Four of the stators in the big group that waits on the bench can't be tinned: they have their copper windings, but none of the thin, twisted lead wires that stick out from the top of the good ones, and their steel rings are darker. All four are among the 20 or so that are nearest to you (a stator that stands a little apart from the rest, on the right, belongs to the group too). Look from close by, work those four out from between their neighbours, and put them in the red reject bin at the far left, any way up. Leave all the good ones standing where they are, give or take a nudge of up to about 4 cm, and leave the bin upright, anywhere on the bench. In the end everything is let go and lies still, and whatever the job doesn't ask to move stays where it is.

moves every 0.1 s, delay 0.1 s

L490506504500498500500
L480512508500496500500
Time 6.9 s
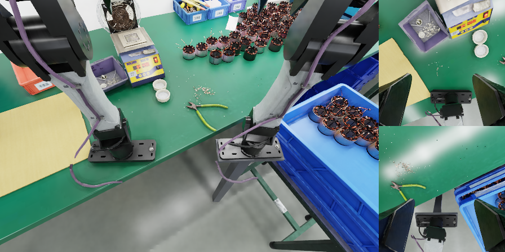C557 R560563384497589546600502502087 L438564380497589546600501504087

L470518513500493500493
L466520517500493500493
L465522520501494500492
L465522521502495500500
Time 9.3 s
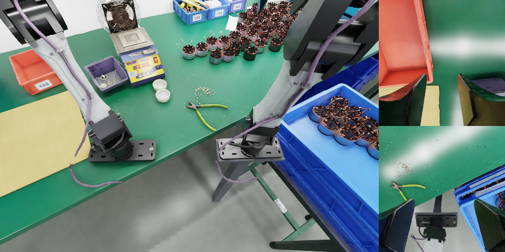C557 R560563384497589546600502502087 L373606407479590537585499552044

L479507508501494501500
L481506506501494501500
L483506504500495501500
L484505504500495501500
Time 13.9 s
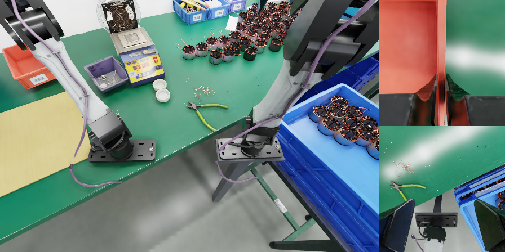C557 R560563384497589546600502502087 L362621410473589536579499561008

L513457489499505499492
L520459484498509499492
L529460476498513498492
L535459472498518499492
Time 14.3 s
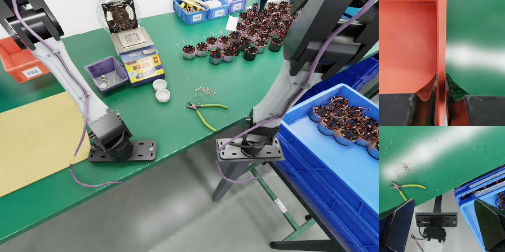C557 R560563384497589546600502502087 L364612408473589536581500559008

L539461471499521499492
L539464472499522499492
L538467473500523499492
L539470473499523498492
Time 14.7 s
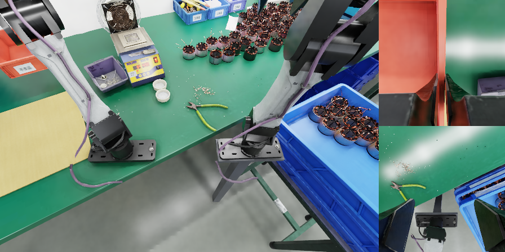C557 R560563384497589546600502502087 L372603401478589539588501548008

L540471472499523498492
L540471472499524498492
L542472472499524498492
L543474473500524498492
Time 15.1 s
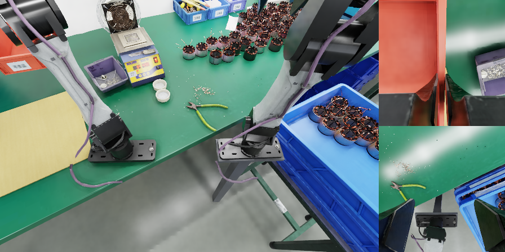C557 R560563384497589546600502502087 L381596393485589542595501531008

L547480476499524497492
L551484479499524497492
R508504508501500500500 L554489483499524497492
R515509515503500500500 L557492486499525496492
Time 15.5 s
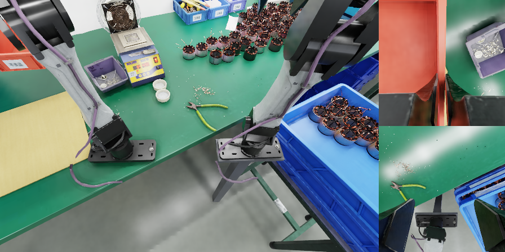C557 R560563384498589546600502502087 L393591386493590544599502512008

R523514524504500499500 L558493488500525496492
R526517531505500500500 L557493488500524497492
R526517536507499500500 L557493487500524497492
R526516537509498500500 L556493487500524497492
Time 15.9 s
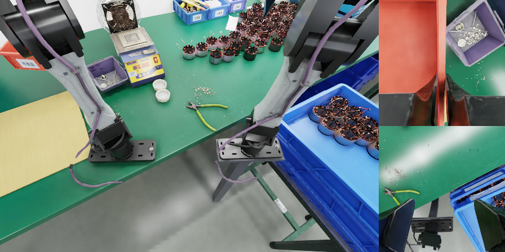C557 R568569389500588547600500499087 L407590383502590544600502492008

R526515538509498500494 L555493486500524497492
R527514539510497499494 L555495485499523496492
R527514539510497499495 L555495484499523496492
R527515538509498500500 L555495484499523496492
